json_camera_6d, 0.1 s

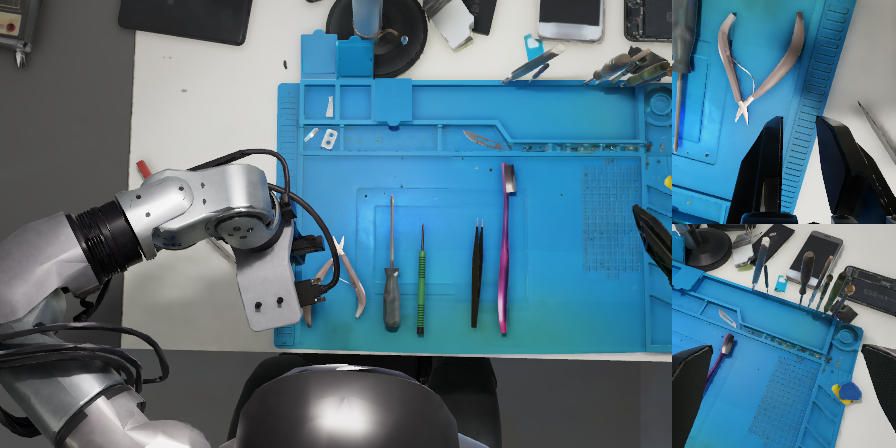R 302 -23 660, -30 -69 66, 93 -36 4, 82. L -51 38 799, 18 34 92, -97 20 11, 19. Camera 865, -3 -8 -100
{"right": {"position": [0.302, -0.023, 0.660], "rotation": [-0.209, -0.631, -0.747, 0.932, -0.361, 0.044], "gripper": 0.082}, "left": {"position": [-0.051, 0.038, 0.799], "rotation": [0.148, 0.918, -0.367, -0.973, 0.203, 0.114], "gripper": 0.019}}

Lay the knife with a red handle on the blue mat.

{"right": {"position": [0.302, -0.023, 0.660], "rotation": [-0.209, -0.631, -0.747, 0.932, -0.360, 0.043], "gripper": 0.082}, "left": {"position": [-0.068, 0.030, 0.801], "rotation": [0.550, 0.678, -0.488, -0.761, 0.648, 0.042], "gripper": 0.019}}
